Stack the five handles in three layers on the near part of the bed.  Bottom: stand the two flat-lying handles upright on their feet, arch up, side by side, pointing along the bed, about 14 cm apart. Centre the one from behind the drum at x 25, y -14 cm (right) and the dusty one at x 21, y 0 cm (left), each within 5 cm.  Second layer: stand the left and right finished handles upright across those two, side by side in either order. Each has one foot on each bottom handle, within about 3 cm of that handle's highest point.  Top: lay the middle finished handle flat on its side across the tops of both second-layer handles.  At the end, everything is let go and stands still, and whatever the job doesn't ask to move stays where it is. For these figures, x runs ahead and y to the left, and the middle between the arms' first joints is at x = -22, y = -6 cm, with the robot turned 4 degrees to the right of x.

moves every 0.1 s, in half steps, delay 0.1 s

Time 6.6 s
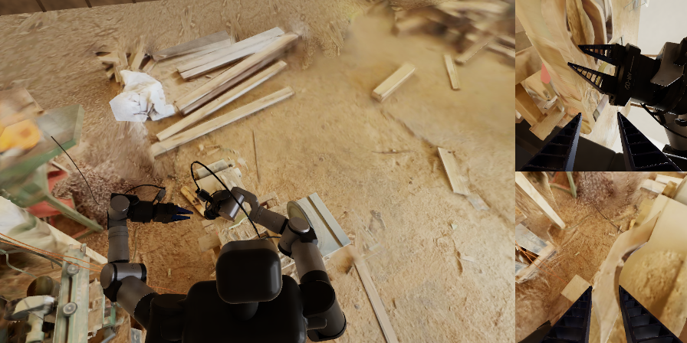C556 R439801399445576533552501585033e532747344 L428781382587546518546412505045e384749312

R518464475498506510490e547496508 Le491486496
R517476469498508512490e549504502 L515508507
R529478459497512516490 L534508515
R531484451494512517490 L545508518
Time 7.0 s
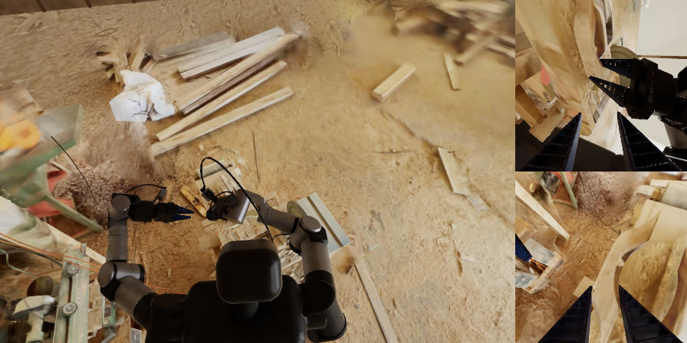C556 R444794394440572536559508581033e542748344 L429782384587546518546412505045e384748312

R527488459494514517490 L547506520
R522492466494514517490 L541506517
R521494470494514517490 L534504513
R515496477494516517490 L528506512
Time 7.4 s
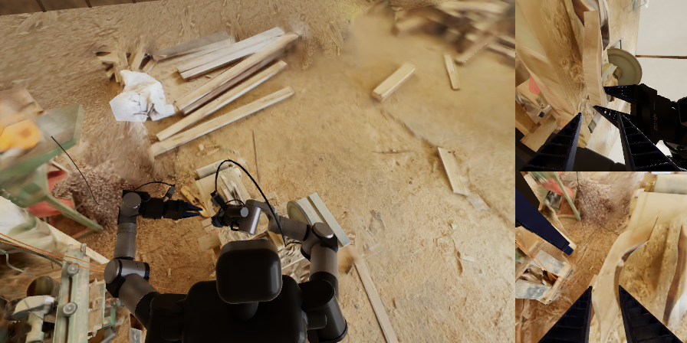C556 R449791386436566540565519573033e553754340 L438783387587546518546412505045e387750314

R512496480494514517490 L525504509
R510496482494514517490 L519502508
R511496486494516517490 L517502508
R507496487494514517490 L515502505
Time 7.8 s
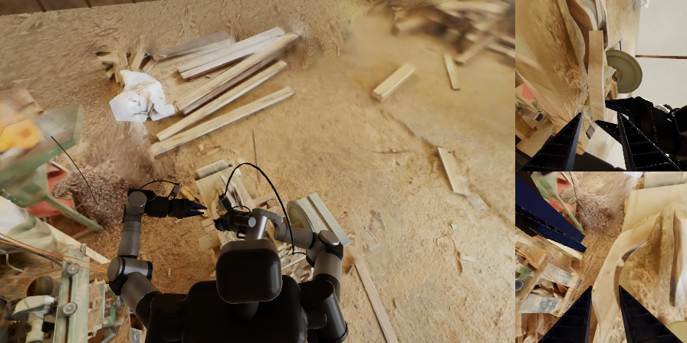C556 R452791383434560544570529565033e558760336 L442784389587546518546412505045e389750316

R506498489495512515490 L513504505
R506498491496510511490 L511502504
R506496491496508509490 L511502504
R504496491499504506490 L511502504
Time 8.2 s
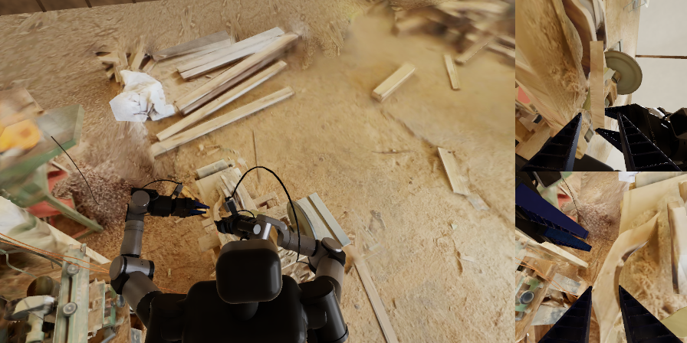C556 R453790381432555548572539557033e561766330 L444785390587546518546412505045e390751317

R506498491499502504490e504516482 L513502505
R505498495e503512486 L507500504
L504500501
hold
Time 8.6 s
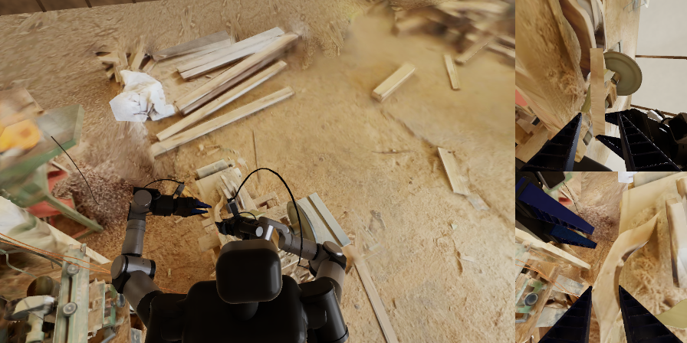C556 R454790379431554549572542555033e561768328 L446785391587546518546411505045e391751317

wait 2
L518512502500498502500
L536522504
L543526501
L538524502
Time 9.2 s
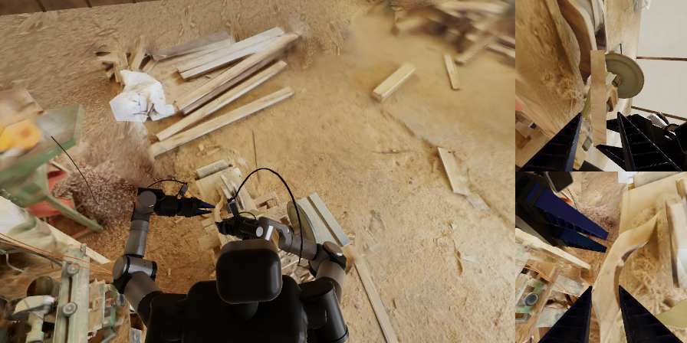C556 R454790379431554549572542556033e561768328 L451787392586547519547412506045e392753317

L528518502
L522514501
L510508500500500500460
L504504499500500500460
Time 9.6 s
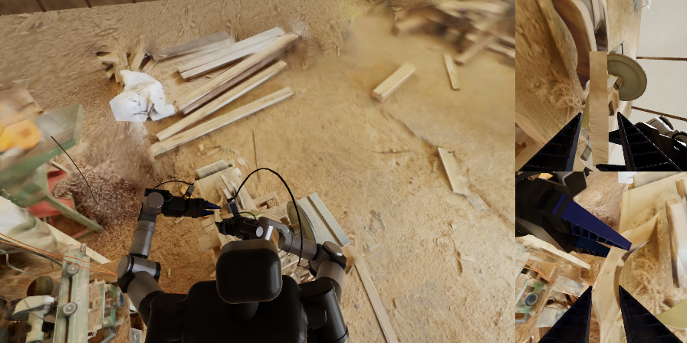C556 R454790379431554549572542556033e561768328 L456791393586547519547412505038e394755318

L500502500500498500470
L500500500500500500482
L498500500500500500482
L498500500500500500482
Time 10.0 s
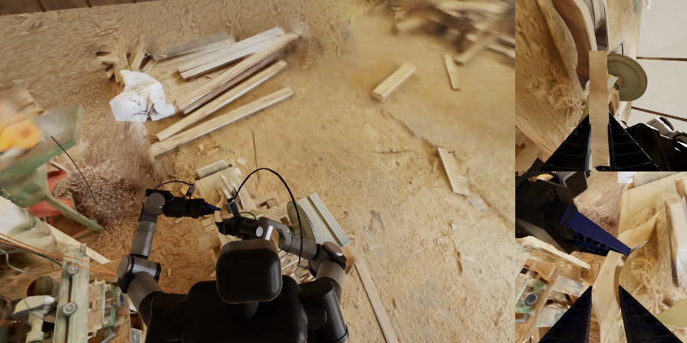C556 R454790379431554549572542555033e561768328 L456791392586547519547412506020e394755317

R498498500500500500514
R498498500500500500514
R500498498500500500512
hold
R520488492
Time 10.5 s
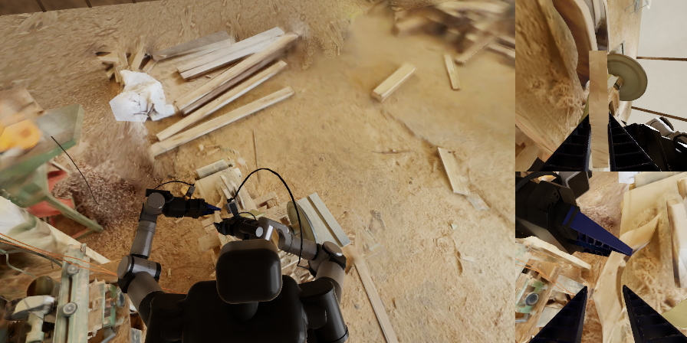C556 R454790379431553549572542556045e562768328 L456791392586547519547412506020e394755317

R538474486
R555474499496506499500
R564480518492512500500
R551490521492512498500
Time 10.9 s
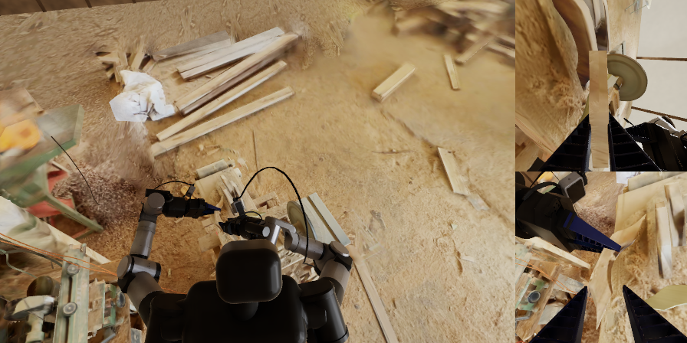C556 R460785378432554549573542554045e566766327 L456791392586547519547412506020e394755317

R546494526490512498500 L501502494495496513490
R552496535486516497500 L504504489490490529490
R556498545486522497500 L510504484491492535490
R547500539486520497500e499494506 L510506480493494535490
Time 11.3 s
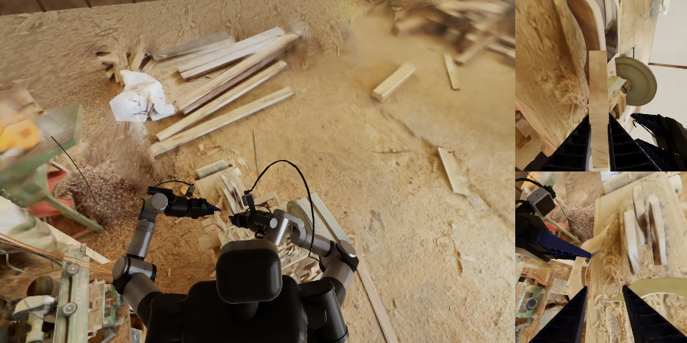C556 R472784384438559552579546541045e571763328 L456792391578559521558419513020e391753316

R538500533486520497500 L510502484493492535490
R533498529486520497500 L512502484491492535490
R528500524484520497500 L512504484491494535490
R526500522484520497500 L510504484491494535490
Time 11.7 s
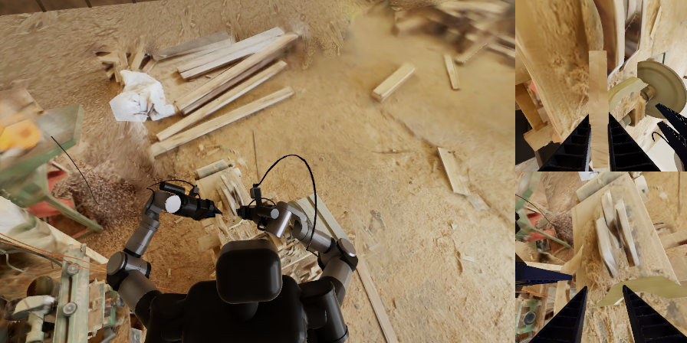C556 R480784390447566553585548524045e570762330 L457793388558579520575438524020e389747318

R521500519486520499500 L507504485491492535490
R519500516486520499500 L507506487491492535490e535482538
R516500514484520497500 L509508488491492535490e543486540
R514500513484520497500 L511508488491492535490
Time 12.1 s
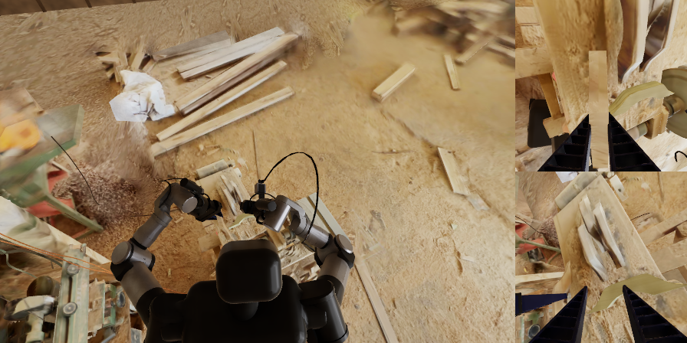C556 R484784394456573553587548506045e567759333 L457795385535592517586461534020e394742325

R512500511486518497500 L508510489491492535490
R512502509484518497500 L504512493491490535490
R511500508484520497500 L501514496490490537490
R512500511486520497500 L502514498490490537490
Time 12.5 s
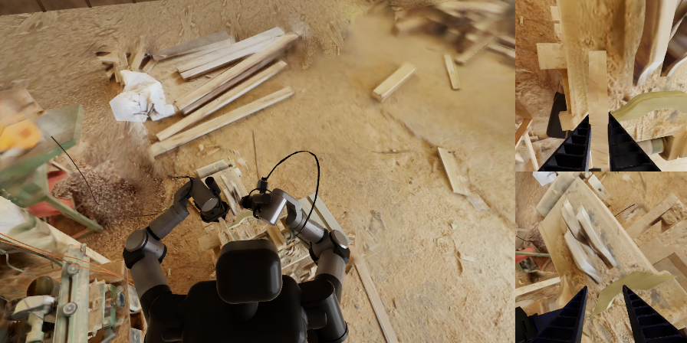C556 R487784396465579550588546489045e563756337 L458798383509599511590487542020e404738333

R512502511486520499500e492470519 L502520500493494521490e538470522
R512502511484520499500e495466522 L500524502499498506490e507476508
R514502511485518495500 L491522502
R512504509485518495500 L500518500
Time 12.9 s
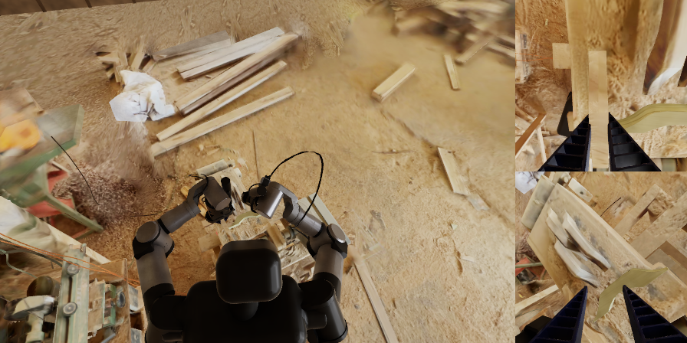C556 R489784397471584546586544474045e560752340 L458801383497600508589500546020e412734337

R511506506484520497500 L500512500500500500524
R511506506486520497500e494466517 L500506498500500500524
R509508506486520497500e498460518 L500500500500500500520e499480504
R511510508487520495500 Le499474504
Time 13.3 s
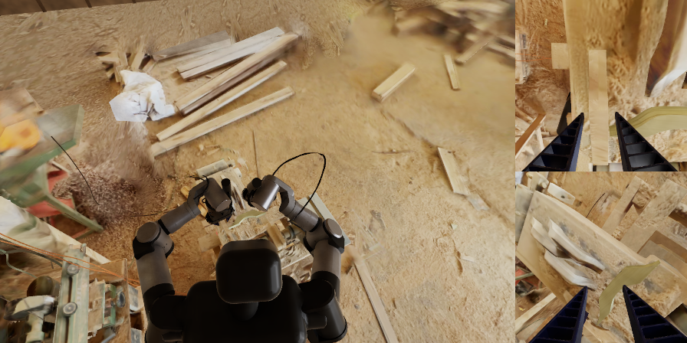C556 R491786399480590540581538455045e556747344 L458804382497600508589499546041e411734337

R504512503484520497500 L497474504
R498512498484520499500 L500454500
R495512495484520497500e483470513 L493440492505504495500
R495510493484518497500e483464513 L484438480510506490500
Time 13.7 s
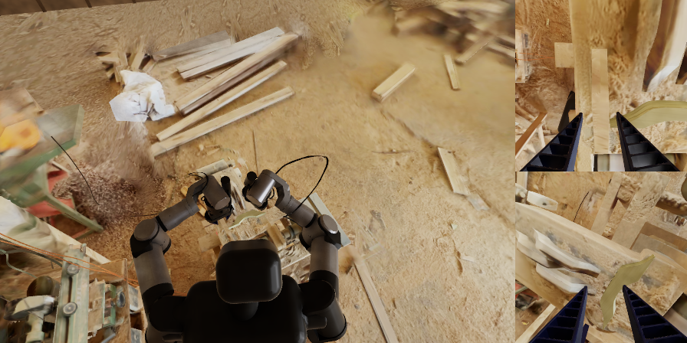C556 R491788399487594532574531440045e552743346 L458798382497600508589499545043e409729337

R498506498487518495500 L477450473513508488500
R495508493484520497500 L480466469513510486500e425474460
R494508491484520497500 L481476472512510484500e428478454
R495508493484520497500e478468508 L481482474512510484500
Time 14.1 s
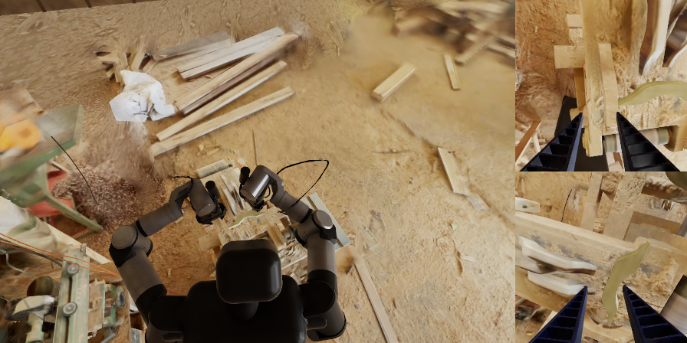C556 R489790397492597523566522428045e547738348 L453788377507598517591487540043e396724330

R493506492484520497500e478464508 L487488477514508484500
R498504498487520495500 L490490481514508484500
R493506492486520497500 L491492484514510484500
R495506493484520497500 L493494486514510484500
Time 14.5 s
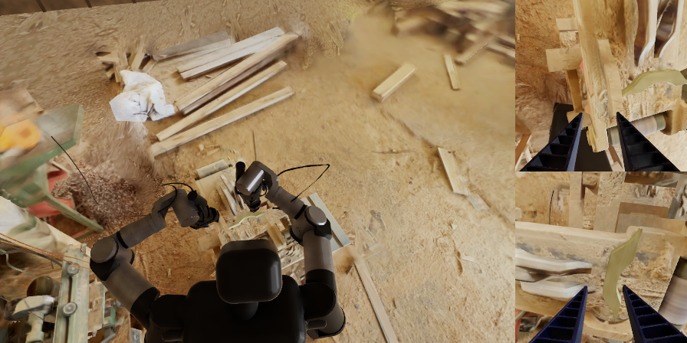C556 R488791396496599513555513417045e542733349 L450785374519595526591473532043e384722320

R495506493486518497500e471472502 L494496489511508486500
R493504492488518498500e475472501 L494496489509506488500
R498504498491514496500 L494496491508506489500
R495504495492512498500 L496496491506504491500
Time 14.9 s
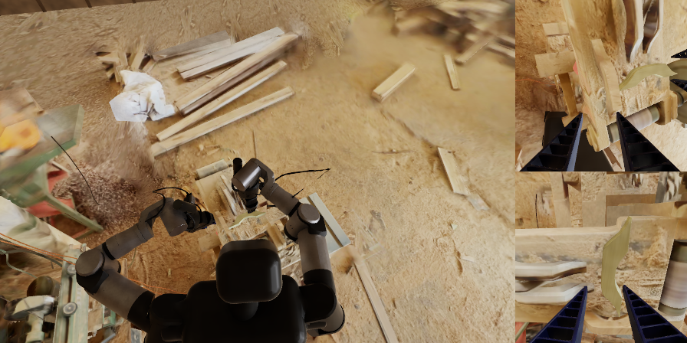C556 R486792394499600504544504410045e536729349 L449784372530590532589462523043e376721311

R495504495494508499500 L496496491503502495500
R495504493 L494496491
R497502495 L497498493
Re502488502
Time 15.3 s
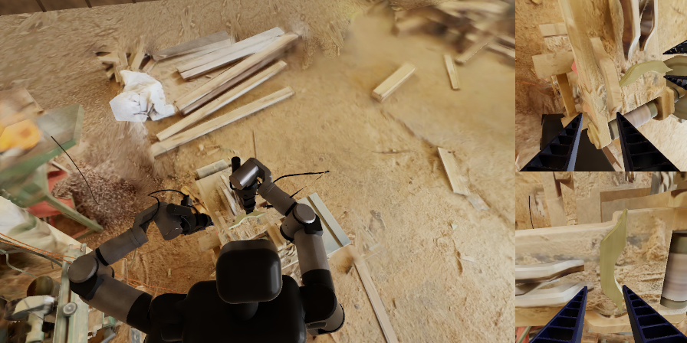C556 R484793393499600501540501409045e533728349 L447783370533588534588459521043e374720306

Re502488502
R507498506
R504498503
hold
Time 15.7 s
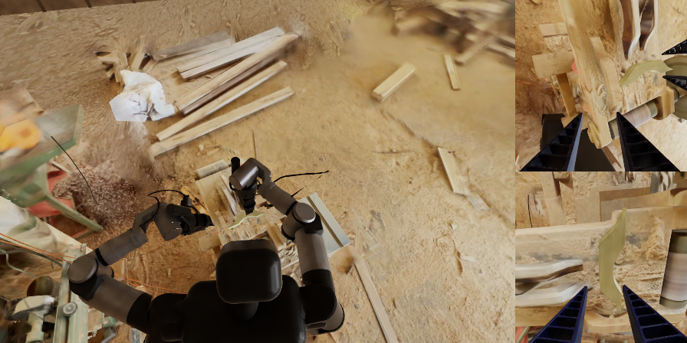C556 R484793393499600501541501409045e533727349 L447783370533588534588458521043e374720306

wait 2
R502516498
R505532497
R505546495
R505550497
